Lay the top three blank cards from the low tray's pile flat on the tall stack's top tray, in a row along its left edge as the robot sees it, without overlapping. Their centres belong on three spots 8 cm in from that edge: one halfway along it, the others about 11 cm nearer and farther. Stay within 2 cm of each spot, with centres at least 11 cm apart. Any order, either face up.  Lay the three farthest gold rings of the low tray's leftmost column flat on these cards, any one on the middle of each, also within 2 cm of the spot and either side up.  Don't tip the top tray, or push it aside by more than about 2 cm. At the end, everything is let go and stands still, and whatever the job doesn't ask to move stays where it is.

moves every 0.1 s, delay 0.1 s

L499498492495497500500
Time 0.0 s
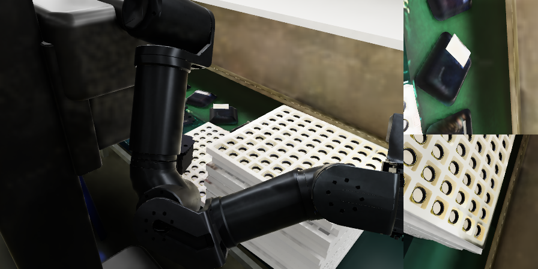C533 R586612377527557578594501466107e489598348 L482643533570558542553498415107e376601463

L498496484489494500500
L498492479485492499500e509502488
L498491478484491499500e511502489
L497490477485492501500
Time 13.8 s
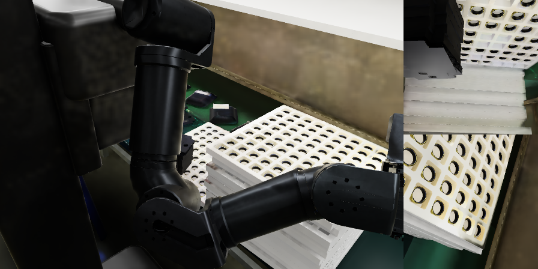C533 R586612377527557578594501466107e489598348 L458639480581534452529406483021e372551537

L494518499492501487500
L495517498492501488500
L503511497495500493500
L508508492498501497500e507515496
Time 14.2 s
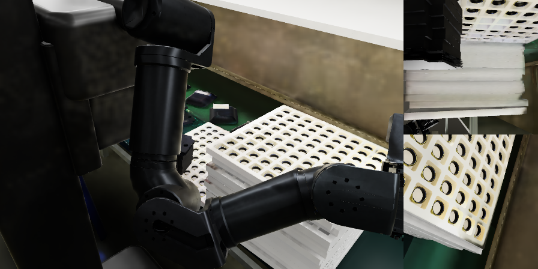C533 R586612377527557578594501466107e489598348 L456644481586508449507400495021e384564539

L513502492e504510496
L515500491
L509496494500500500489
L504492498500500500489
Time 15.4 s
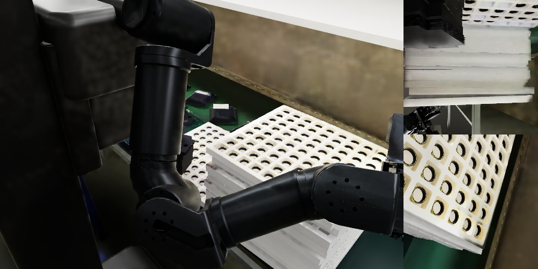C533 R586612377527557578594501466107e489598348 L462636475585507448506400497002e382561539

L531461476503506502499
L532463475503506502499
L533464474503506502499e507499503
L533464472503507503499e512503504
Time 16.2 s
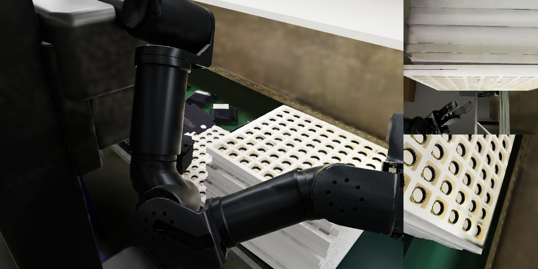C533 R586612377527557578594501466107e489598348 L486610454573524436519403485002e391559543

L529467474503507501499
L525470477502506501499e535506502
L515482488502503500499e518505500
L505491495
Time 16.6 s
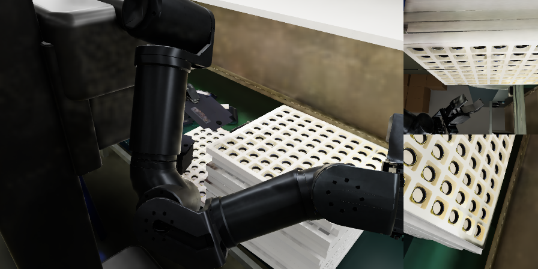C533 R586612377527557578594501466107e489598348 L496599445566530431521404479002e405561545

hold
hold
hold
L511503489
L521506478501500501499
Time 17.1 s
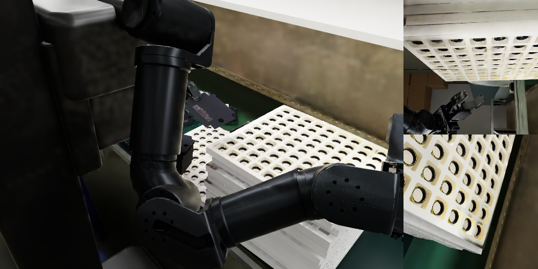C533 R586612377527557578594501466107e489598348 L498598444566529431520404479002e407562545

L518506479
L518506479501501501499
L522509478
L525507473501500501499e532524481
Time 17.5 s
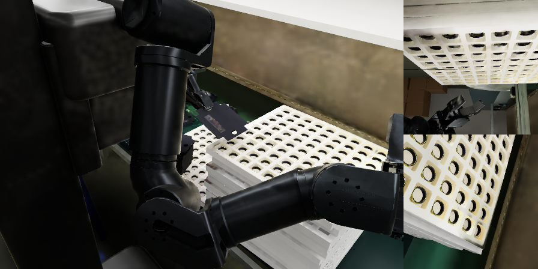C533 R586612377527557578594501466107e489598348 L506601435565532431522405477002e420568542

L517506482e519519485
L517505482
L521511480501499501499
L516508483
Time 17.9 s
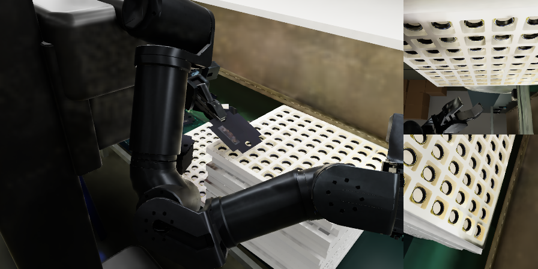C533 R586612377527557578594501466107e489598348 L514604427565533432523406476002e430575535

L511509487
L512514489
L507512492500500500514
L502508498500500500508
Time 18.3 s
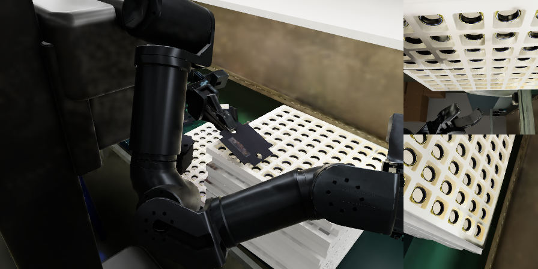C533 R586612377527557578594501466107e489598348 L519608422565534432523406475002e437579531

L500512501505500505516
L499516501509500510511
L500510500508501507508e507501496
L497502502504501503500e499502499
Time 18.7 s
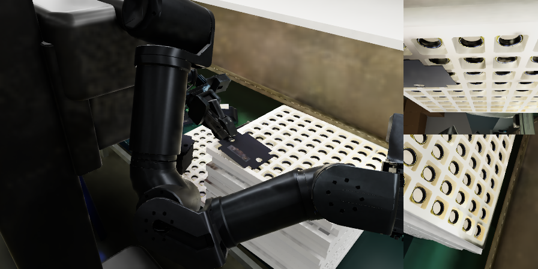C533 R586612377527557578594501466107e489598348 L519614422562545436531411468019e439579529

L496500505502500502500
L495499507
L497499505
L497500505501500501500
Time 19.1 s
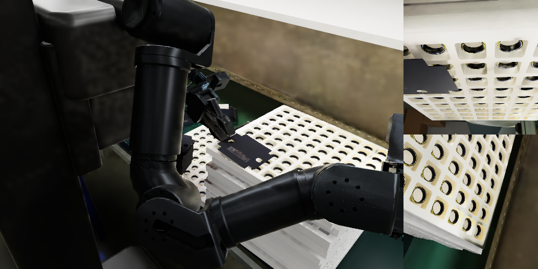C533 R586612377527557578594501466107e489598348 L517614423560548437533413465020e438579530

L496500505502500502500
L495500506
L497499506501499501500
L498500504
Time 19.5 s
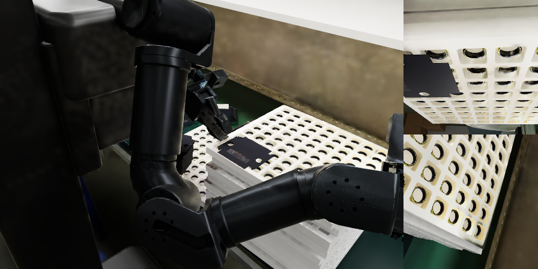C533 R586612377527557578594501466107e489598348 L515614425559551438535414463020e437578531

hold
hold
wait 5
L490500511502500502500
L479499522504500504500
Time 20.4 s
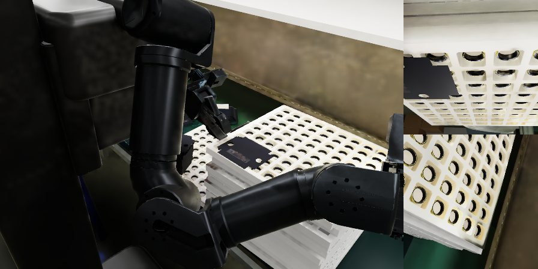C533 R586612377527557578594501466107e489598348 L514614426559552438536415463020e436577532

L482499518503500503500
L484504518504499505500
L480509523507497508500
L486506519505498506500e483498506
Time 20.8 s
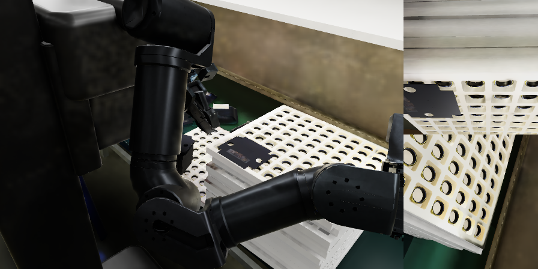C533 R586612377527557578594501466107e489598348 L508615433557558442541419459020e430574537

L491511514505496508500e492504500
L494519516508493512500
L494521515509493513500
L494522513508493513500
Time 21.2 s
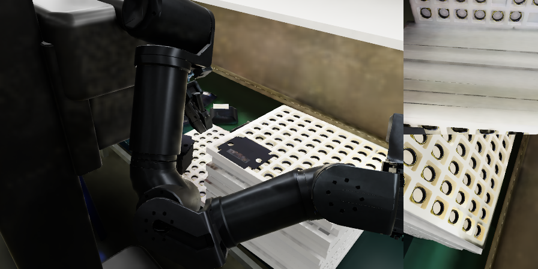C533 R586612377527557578594501466107e489598348 L503622443550574455558433454020e427574537

L495523514509492513500
L495523514509492513500
L495522513508493513500e510511489
L495523513508493513500e509511489
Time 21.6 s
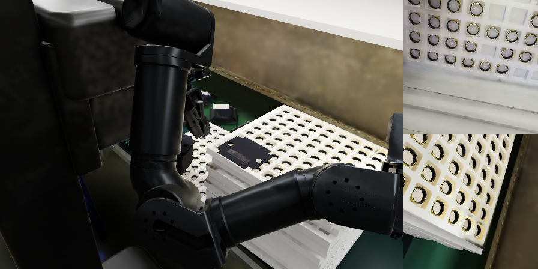C533 R586612377527557578594501466107e489598348 L500631450538588472575452453020e432576535

L498513507505495507500
L499511505504497506500
L497513508505496508500
L498513508505496507500
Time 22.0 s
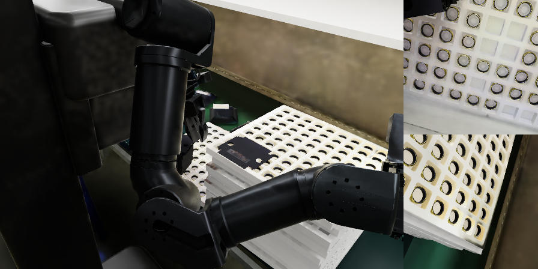C533 R586612377527557578594501466107e489598348 L499638455528594482583467456020e435578532

L499509505503497505500
L499508504503498504500
L499507503503498504500
L499506503502498503500
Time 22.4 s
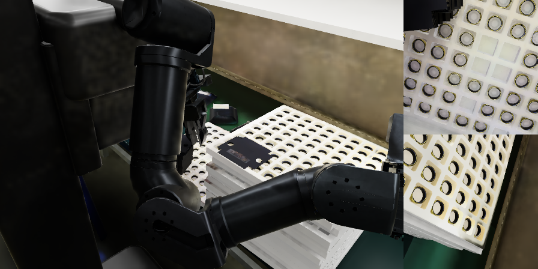C533 R586612377527557578594501466107e489598348 L498642458521597488588476458020e437579530

L500505503502498503500e511493500
L499506503502498504500e513492500
L501505504503499502500
L500503502
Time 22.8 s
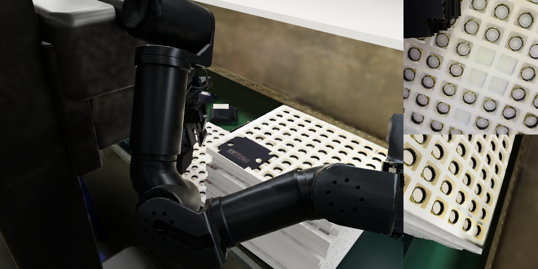C533 R586612377527557578594501466107e489598348 L497644459517598491590481460020e441577530

hold
hold
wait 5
L501505500
L501510500
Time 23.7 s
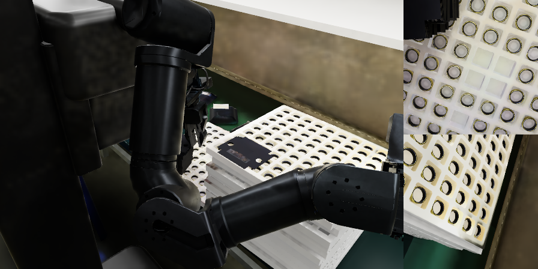C533 R586612377527557578594501466107e489598348 L497645459516598493590482460020e442577529

L497508500
L493503501
L490501503
L487501504e496493508
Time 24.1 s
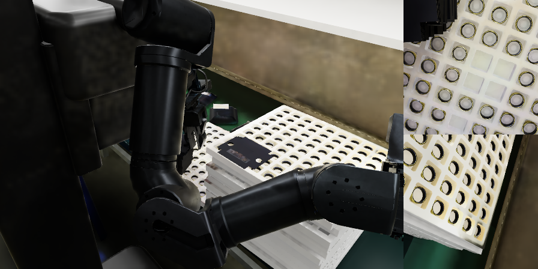C533 R586612377527557578594501466107e489598348 L496647460516598493590482460020e441578530

L486500504e496492508
L487499506
L487500506
L486501506
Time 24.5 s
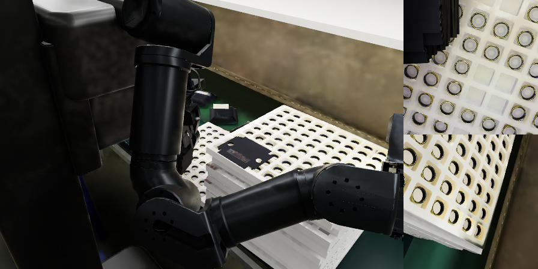C533 R586612377527557578594501466107e489598348 L491647461516598493590482460020e439576532

L487492505499500499500
L488483505498500497500
L482484508496500492500
L475490510494500487500
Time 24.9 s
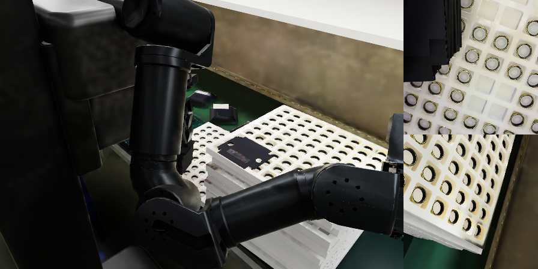C533 R586612377527557578594501466107e489598348 L486643464521597491589477460020e431573536

L466494512493500486500
L463494512492500486500
L461494514492499486500
L463494514493499487500
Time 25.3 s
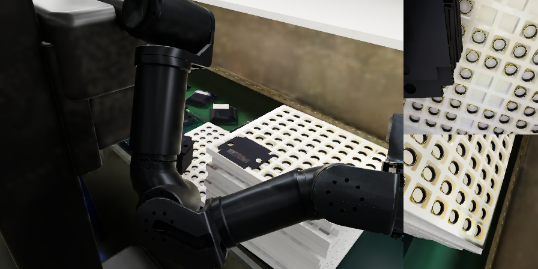C533 R586612377527557578594501466107e489598348 L477639468541590482581456463020e410568542

L475498509496499494500
L480497508497499494500e455482491
L483493507495500490500e451478487
L479498510496498493500
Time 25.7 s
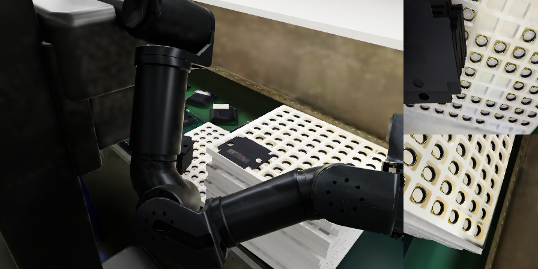C533 R586612377527557578594501466107e489598348 L466636471556579475572438467020e384558541

L485499508498499495500
L487499505497499496500
L490499505498499496500
L491499505499499497500
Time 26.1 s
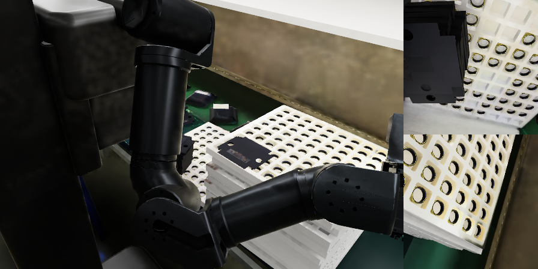C533 R586612377527557578594501466107e489598348 L461635474563572472566431471020e371551536

L492499504498500497500
L492499504498500497500
L493499505499499497500
L493499503499500497500
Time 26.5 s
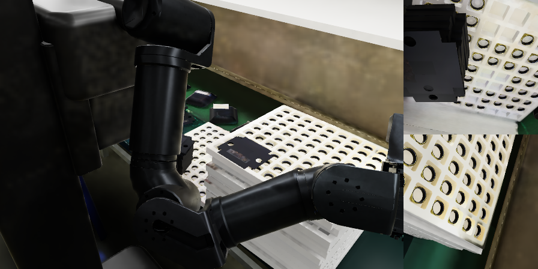C533 R586612377527557578594501466107e489598348 L458634475567568470563427472020e365547534

L495500501
L497501501
hold
hold
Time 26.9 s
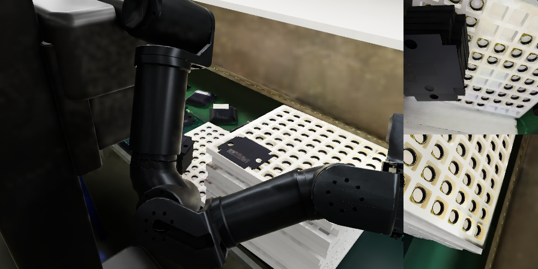C533 R586612377527557578594501466107e489598348 L456634476568567470561426473020e364546532

L499504501497500494500
L498509502495500488500
L495516502494500487500
L495517502492500485500
L495518502492500484500
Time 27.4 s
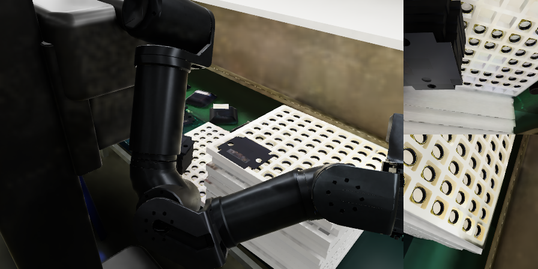C533 R586612377527557578594501466107e489598348 L457636477579550465546413479020e366549534

L495518502493501484500
L494518500492501484500
L495518501492501484500
L496517500493501486500
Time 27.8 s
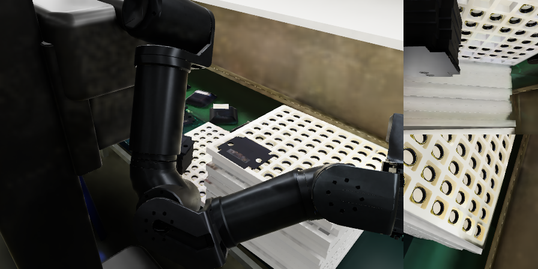C533 R586612377527557578594501466107e489598348 L456642478589523461521403491020e376559537

L497516500494501487500
L503511497497500492500e511522494
L509507494499500496500e506515495
L513501493
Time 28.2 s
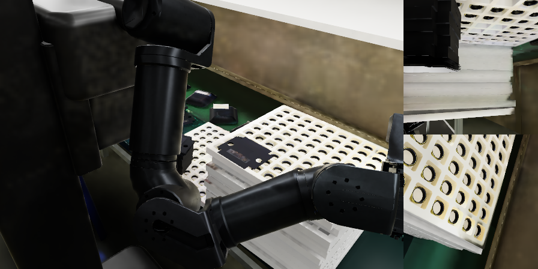C533 R586612377527557578594501466107e489598348 L456647478591507459506400497020e383569536

L515500493
L510496496499500500490
L504492498499500500490
L501493501500500500483
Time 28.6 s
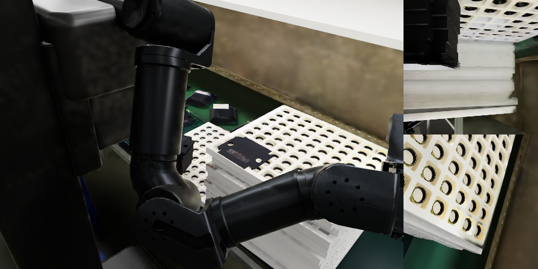C533 R586612377527557578594501466107e489598348 L460646476591505459505400498015e385571536

L500495501500500500489
L500494501
L499492500
L504478499
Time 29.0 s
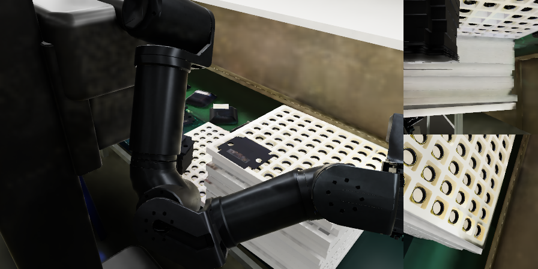C533 R586612377527557578594501466107e489598348 L460644476591505459505400498002e384569536

L508466499501501501500
L524461497502504502499
L538463496502506503499
L549462494503508502499
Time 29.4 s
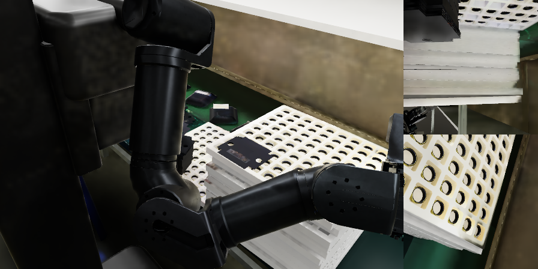C533 R586612377527557578594501466107e489598348 L464634474589509456509400496002e380562538

L551464494504509502499e510493507
L552463493503509501499e516496508
L552463493503508502499
L552463491504509502499
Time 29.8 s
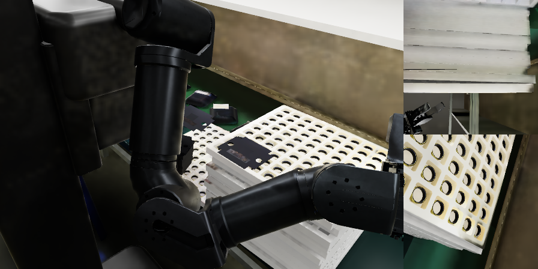C533 R586612377527557578594501466107e489598348 L485620471582518445515402490002e386558542

L552462491504510501499
L551463491503510502499
L551464492504509502499
L547467493504508501499e543495505
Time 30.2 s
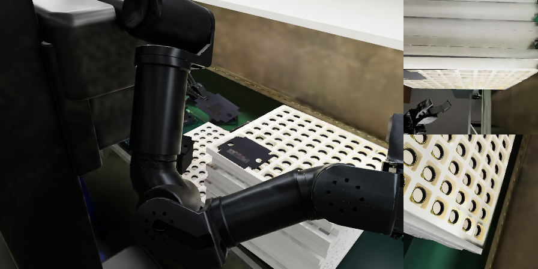C533 R586612377527557578594501466107e489598348 L505607467572526436520403484002e402556546

L542471493503508501499e539496502
L524483497502504500499
L509492500
hold
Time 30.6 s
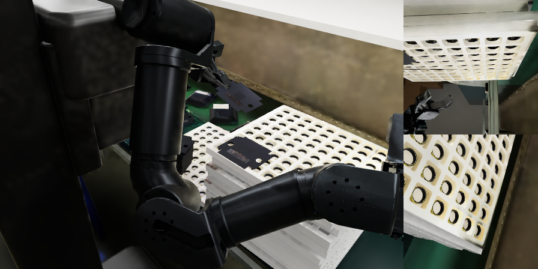C533 R586612377527557578594501466107e489598348 L518599465566529431520404479002e414554547

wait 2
L511503489
L521507479501500501499
L518506478
L519506480500501501499
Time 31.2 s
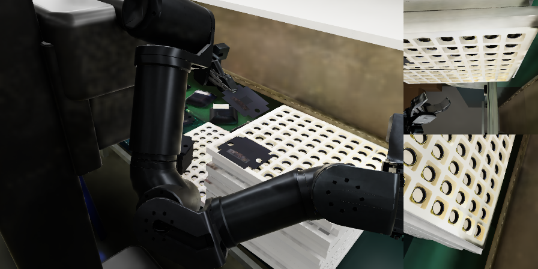C533 R586612377527557578594501466107e489598348 L523600460566530432521405478002e421557546

L524508478501500502499
L526508474e531518485
L517505481e519516489
L517508482500500501499
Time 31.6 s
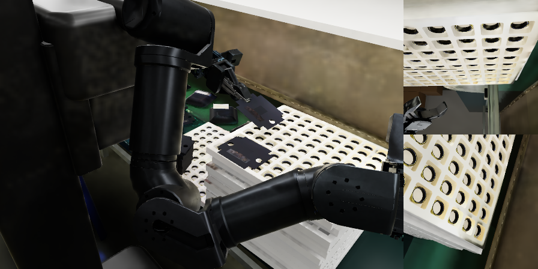C533 R586612377527557578594501466107e489598348 L532603452565532432522405476002e433561542

L522511479
L516508481
L511511487501500501499
L512515489
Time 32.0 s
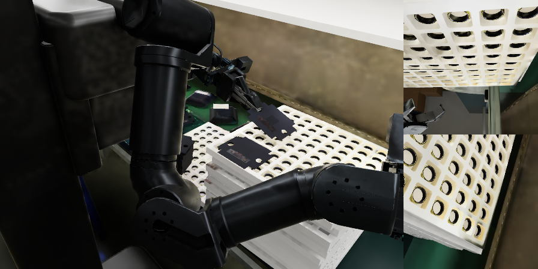C533 R586612377527557578594501466107e489598348 L539606445565533432523406476002e441565537

L507512491500500500514e506512491
L501508497499500500508e500510495
L499512500504500506516
L499516502509500510511
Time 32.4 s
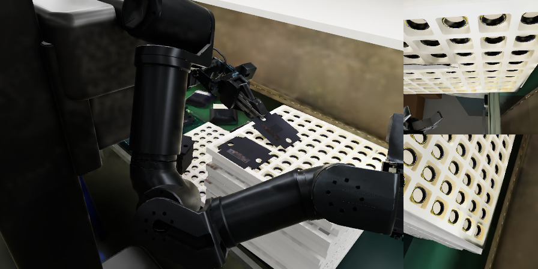C533 R586612377527557578594501466107e489598348 L541611443564536433525407474011e443568534

L500510500508500507508
L498503502505500503500
L494500504
L494500506501500502500
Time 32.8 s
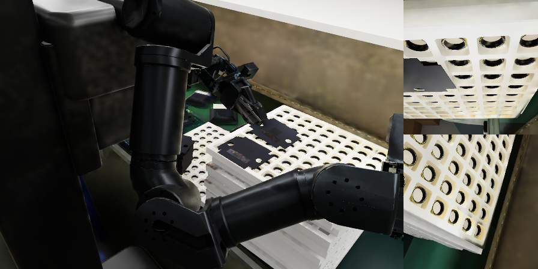C533 R586612377527557578594501466107e489598348 L540615443561548437533412465020e445566534

L497501505
L497499503
L495500504501500501500
L494500506502500502500
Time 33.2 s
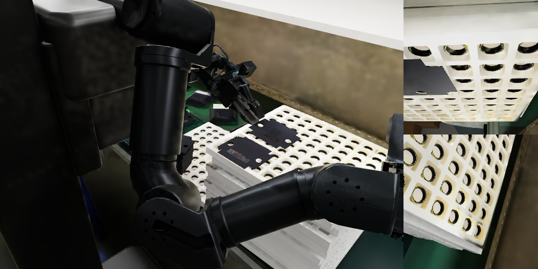C533 R586612377527557578594501466107e489598348 L538615445560549437535413465020e444565535

L495500505
L498500503e495503501
Le497504500
hold
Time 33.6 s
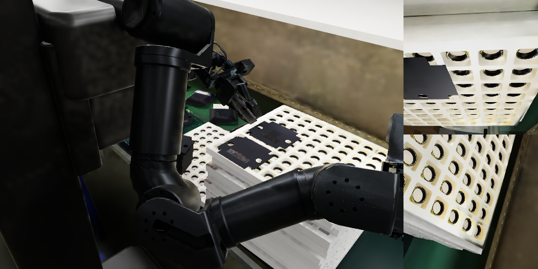C533 R586612377527557578594501466107e489598348 L537615446559551438536414463020e443565536

hold
hold
L489500511502500502500
L477499520504500504500
L481498518503500503500
